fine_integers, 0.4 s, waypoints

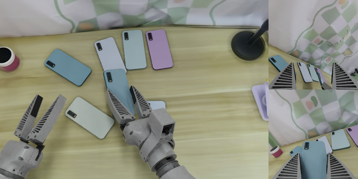R 472 28 91, 84 43 -34, 27 -87 -42, 68. L 425 204 179, 92 -36 -12, -20 -73 65, 94. Camera 255 13 773, 31 -3 -95, -2 -100 3
47219,2774,9117,-22189,-48,-13866,6845,42499,20407,17921,19181,3293,14738,9391

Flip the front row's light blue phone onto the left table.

49038,2429,11940,-19007,2784,-12853,5172,48113,15868,17708,17013,3217,12520,9570
